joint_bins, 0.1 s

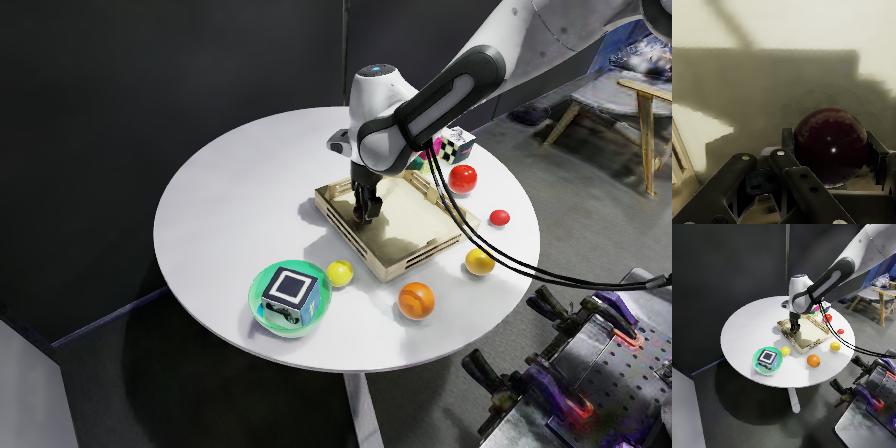R joints -8 50 14 -93 -17 142 -54, 673 49 35, -1 0 -100, -94 35 1, 53. Camera 217 494 622, 56 -44 -70, -61 -79 1

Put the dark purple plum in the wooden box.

128 128 128 128 128 128 128 36
